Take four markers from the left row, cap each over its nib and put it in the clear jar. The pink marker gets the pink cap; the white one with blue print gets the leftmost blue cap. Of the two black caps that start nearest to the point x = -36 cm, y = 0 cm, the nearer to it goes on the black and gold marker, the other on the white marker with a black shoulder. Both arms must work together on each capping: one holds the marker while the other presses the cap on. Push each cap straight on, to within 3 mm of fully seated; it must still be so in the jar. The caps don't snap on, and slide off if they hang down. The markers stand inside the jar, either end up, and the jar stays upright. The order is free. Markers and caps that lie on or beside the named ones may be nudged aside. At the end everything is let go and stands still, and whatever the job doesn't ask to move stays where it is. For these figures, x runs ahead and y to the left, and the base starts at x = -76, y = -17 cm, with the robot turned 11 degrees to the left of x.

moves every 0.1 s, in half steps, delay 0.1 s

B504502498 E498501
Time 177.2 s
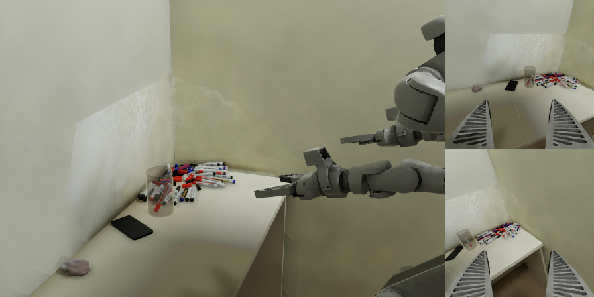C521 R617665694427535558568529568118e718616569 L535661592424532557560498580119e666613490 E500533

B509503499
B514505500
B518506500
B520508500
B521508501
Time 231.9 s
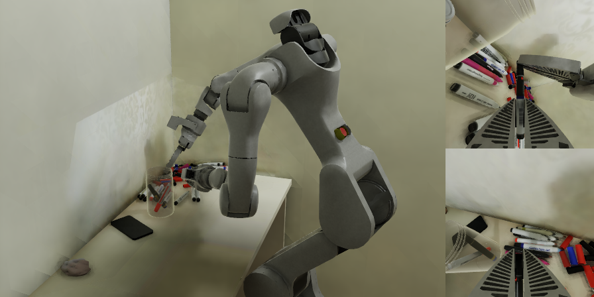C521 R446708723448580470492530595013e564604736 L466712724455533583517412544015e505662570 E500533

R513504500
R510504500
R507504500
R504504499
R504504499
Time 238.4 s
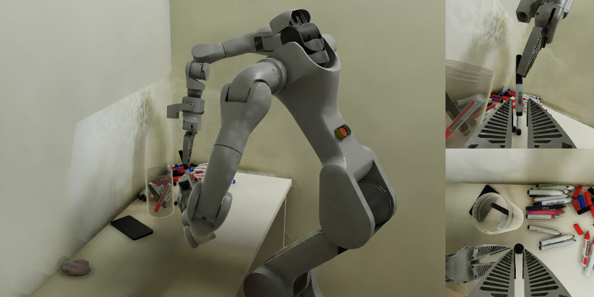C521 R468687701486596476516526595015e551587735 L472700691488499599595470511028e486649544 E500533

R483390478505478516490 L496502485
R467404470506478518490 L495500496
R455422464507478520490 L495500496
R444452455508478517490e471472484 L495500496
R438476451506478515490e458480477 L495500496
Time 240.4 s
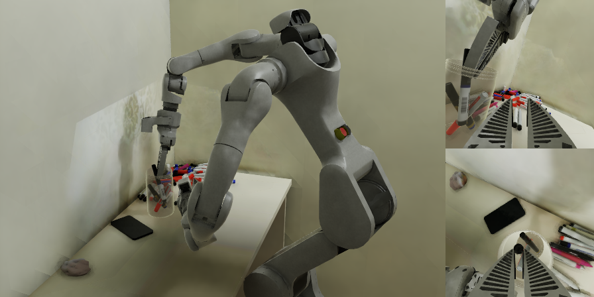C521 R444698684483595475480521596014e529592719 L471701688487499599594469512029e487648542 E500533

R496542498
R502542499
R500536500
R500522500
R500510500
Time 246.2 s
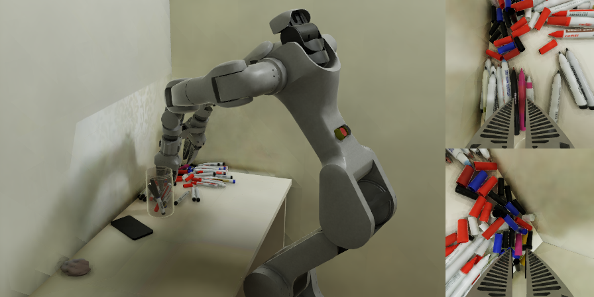C521 R461722789473591530447460575025e551602733 L444727722484596522596521480016e473596638 E500533

R498506501500506500500 L506514498
R497506502 L504508505
R498508501 L501508504
R498508501 L500506503
R497508500 L501504502e503504500
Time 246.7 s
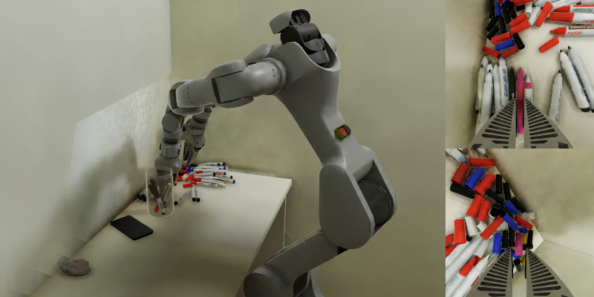C521 R461724790474591531449459576025e550604731 L445730722484597521596520482012e477598639 E500533

R496508498
R499508498 L503504498
R497508500 L500502497500498500518
R497508500 L502500499500498500518
R497508500
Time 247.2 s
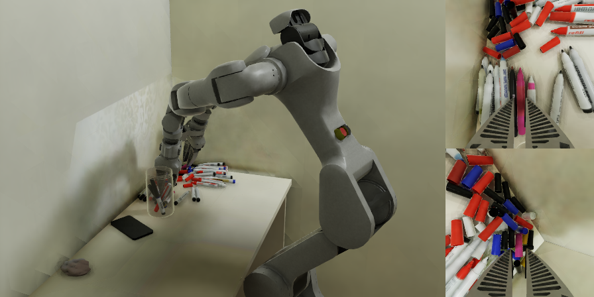C521 R461725791474591531450460576025e549605730 L444730722484596521596520481023e477599639 E500533

R497506500 L502500499502500499491
R497506500 L504504499502500499490
R497506500 L499506496500500500493e504502502
R498506501 L500506500e512502506
R498504501 L495500506
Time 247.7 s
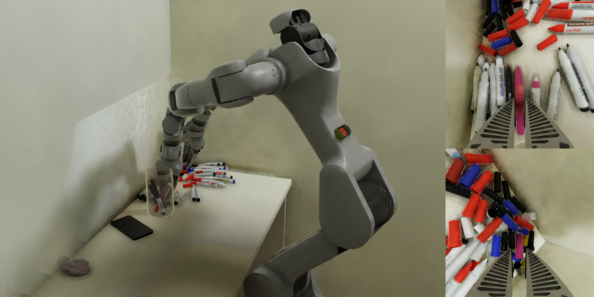C521 R461727791474591531450460576025e548607729 L445731721485597521596519482017e476599639 E500533

R497504500 L499500508
R496504501 L502502506
R497504500 L504500505
R497504500 L502498503
R498504501 L504498502
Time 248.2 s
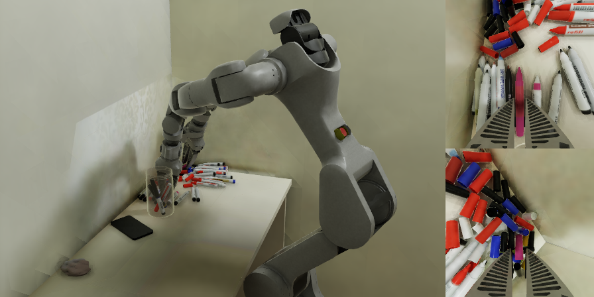C521 R460728791474591531450460577025e548608729 L446731722485597521596519482017e478599640 E500533

R498504501 L506498501
R498504501 L507498500
R497504500 L507500500
R497504500500500500495 L506500498
R499504498500500500495 L509502498
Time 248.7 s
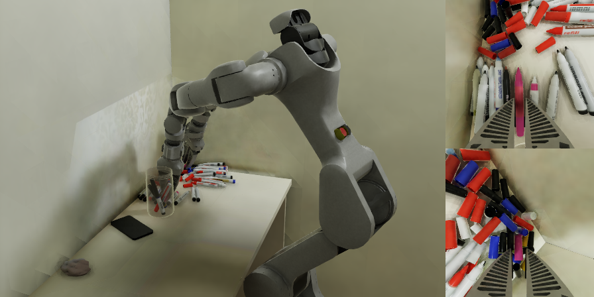C521 R460728792474591531450459576024e547609728 L447731722484596521596520481017e477599639 E500533

R500504497 L508500497
R499504498 L505498496
R498504501 L499498498500500500507
R498506501 L496498501500500500507
R499504498 L496498501500500500505
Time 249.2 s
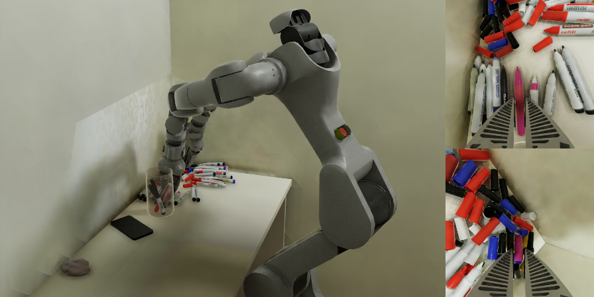C521 R459729792473591531450459576020e547610727 L448731721485597521596519482021e475599638 E500533

R502504496 L495496504
R502504496 L496496505
R502504496 L496496505
R502504496 L495496504
R502504496 L495496504
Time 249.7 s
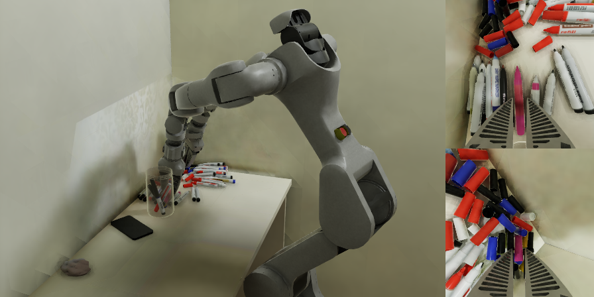C521 R459729793473591531450459576019e546611727 L448731721485597521597519482023e476599638 E500533

R502504496 L494496502
R502504496 L497498502
R502504496
R502504496
R502504496
R502504496
R502504496
R502504496 L502504499500494500500
R502504496 L504506495500488500500
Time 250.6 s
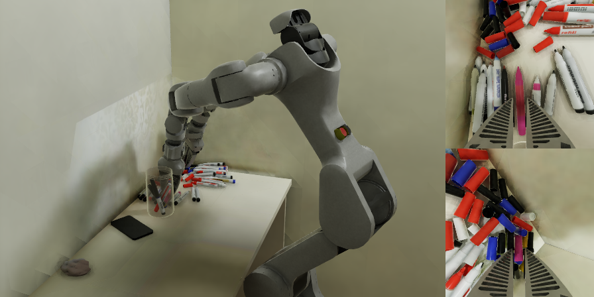C521 R459729793473591531450459576019e546611727 L447731722484596521596520482023e476599639 E500533

R502504496 L509510496499490498500
R502504496 L507512500
R502504496 L508510504
R502504496 L508506501
R502504496 L509506498
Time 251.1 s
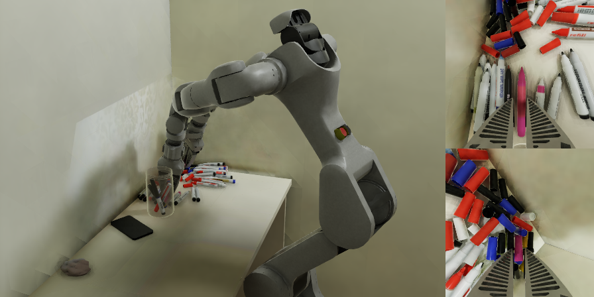C521 R459729793473591531450459576019e546611727 L446731722482596520597520487023e480599641 E500533

R502504496 L508506497
R502504496 L505506496
R502504496 L508504497
R502504496 L504504499
R502504496 L503502498
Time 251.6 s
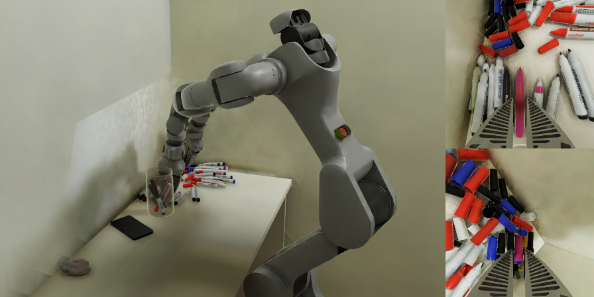C521 R459729793473591531450459576019e546611727 L447732722483596520597520487023e480599641 E500533

R502504496 Le493502498
R502504496
R502504496
R502504496
R502504496
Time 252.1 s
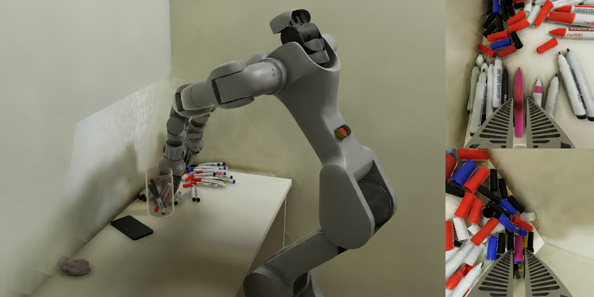C521 R459729793473591531450459576019e546611727 L448732722483596520597520487023e480600641 E500533

R502504496499500498480 L500500500500500500478
R502504496499500498480 L498500501500500500478
R502504499500500500485 L500500500500500500486
R502502499500500500485 L503500500500500500486
R502502499500500500485 L501502502500500500486
